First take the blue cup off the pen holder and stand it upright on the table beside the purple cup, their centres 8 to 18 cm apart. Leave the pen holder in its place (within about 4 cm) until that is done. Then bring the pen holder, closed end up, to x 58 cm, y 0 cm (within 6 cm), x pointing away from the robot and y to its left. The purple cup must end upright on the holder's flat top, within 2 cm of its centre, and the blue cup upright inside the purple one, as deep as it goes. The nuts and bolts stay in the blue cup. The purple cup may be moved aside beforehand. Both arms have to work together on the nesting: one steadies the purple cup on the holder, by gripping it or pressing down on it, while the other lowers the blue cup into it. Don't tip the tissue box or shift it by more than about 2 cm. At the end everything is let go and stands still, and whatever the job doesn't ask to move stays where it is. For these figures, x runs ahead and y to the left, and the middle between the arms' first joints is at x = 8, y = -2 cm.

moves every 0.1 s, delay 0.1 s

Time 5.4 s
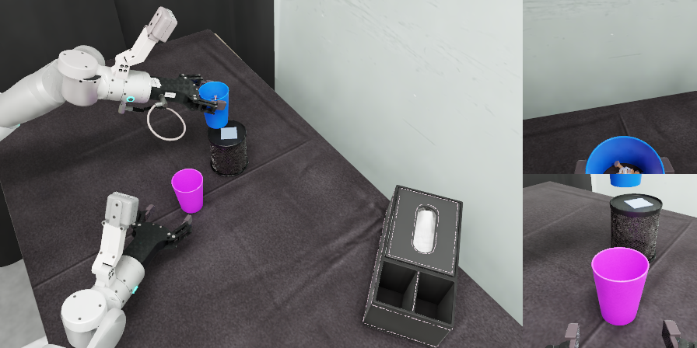C550 R457679375532525591594499467072e409651240 L476647425585541534537500407059e348648398

L435518499
L440532498499501502490
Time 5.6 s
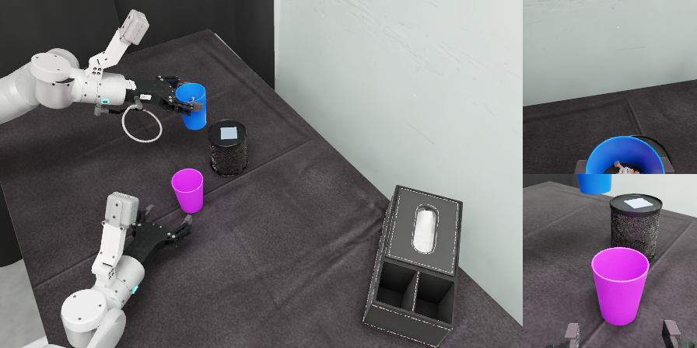C550 R457679375532525591594499467072e409651240 L464649425585541534537500407059e335648397

L446543498
L456554499499501502490
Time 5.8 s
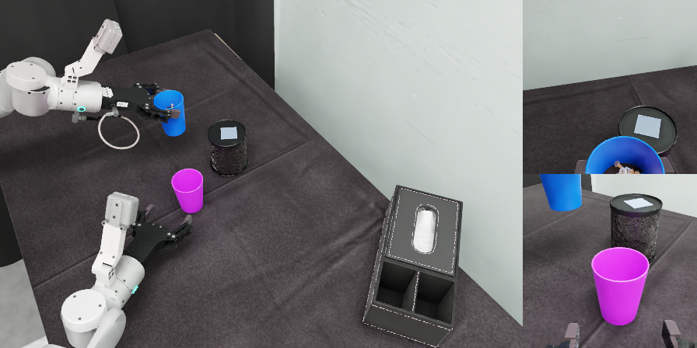C550 R457679375532525591594499467072e409651240 L453654425585541533536500407059e322646395

L464558498499502502490
L476553499499501503490
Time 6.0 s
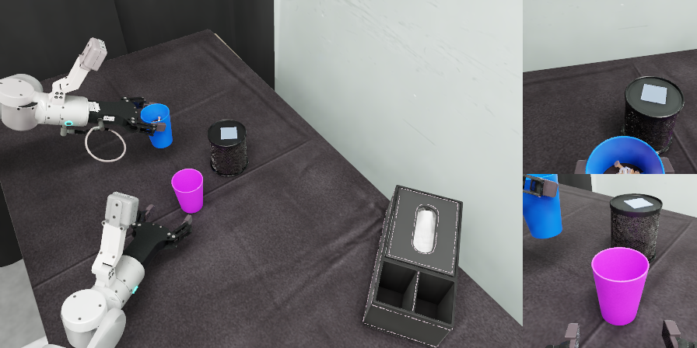C550 R457679375532525591594499467072e409651240 L446664425586540532535499406059e312643393

L486545500
L496529499
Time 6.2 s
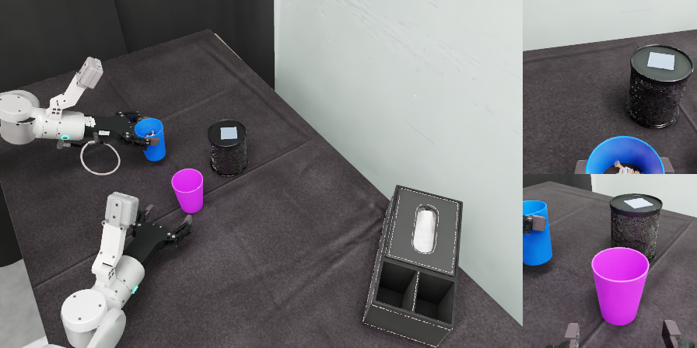C550 R457679375532525591594499467072e409651240 L442673425585542532535500406059e308642392

L498520498
L499510499500501500515
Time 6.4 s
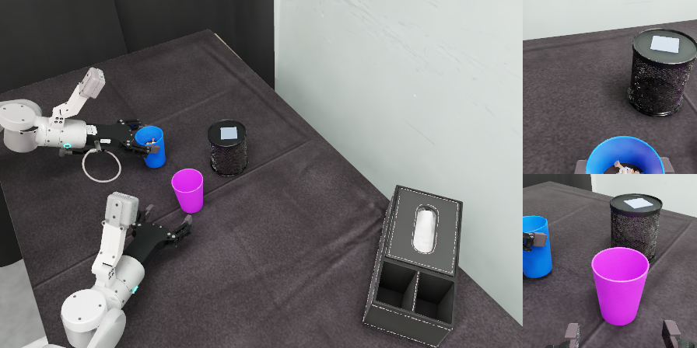C550 R457679375532525591594499467072e409651240 L441678425585543532535500406059e308642391

L499505499500501500515
L499504499500500501512
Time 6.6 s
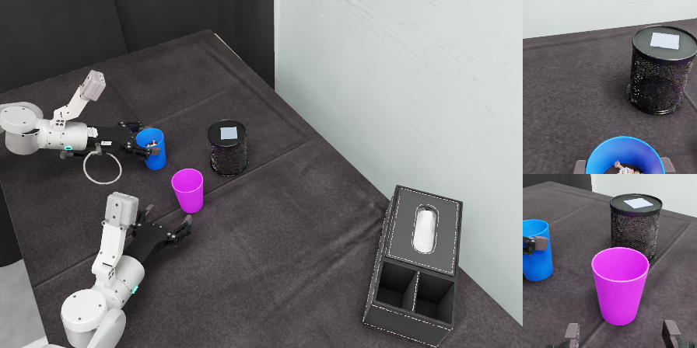C550 R457679375532525591594499467072e409651240 L441679425585542531535500406065e308642391

L498505499
L496498498
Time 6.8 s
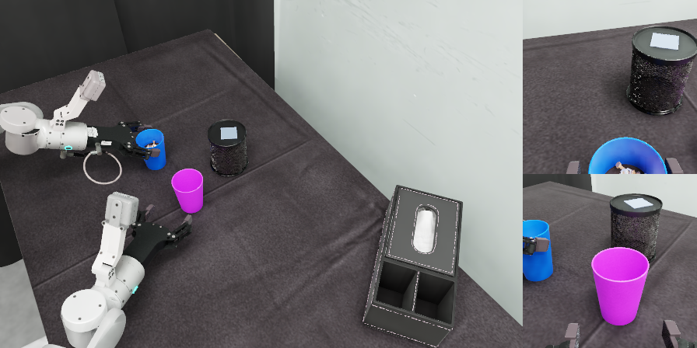C550 R457679375532525591594499467072e409651240 L441679425585542532535500406072e308642391

L493491496
L489481496
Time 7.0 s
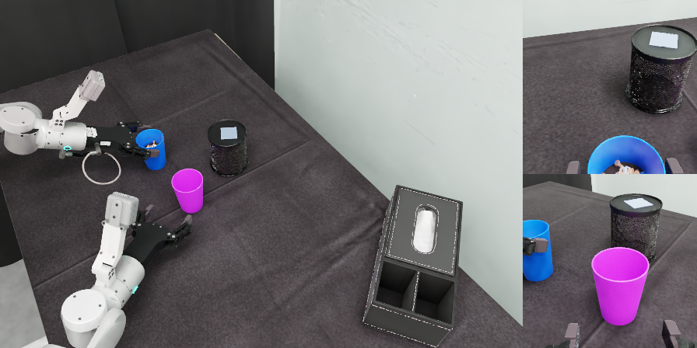C550 R457679375532525591594499467072e409651240 L441678425585542531535500406072e307641391

L485477495
L487480495
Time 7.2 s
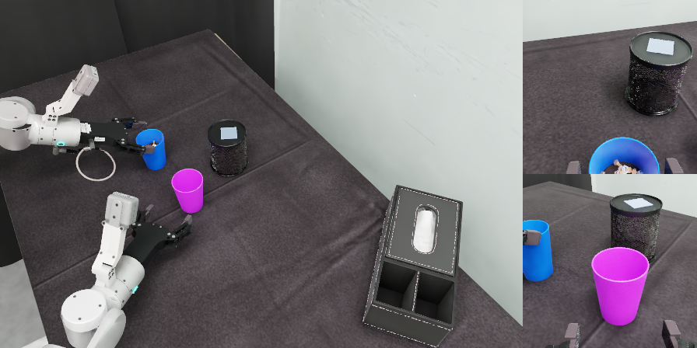C550 R457679375532525591594499467072e409651240 L439674424585542531535500406072e305640391

L490486496
L494494498
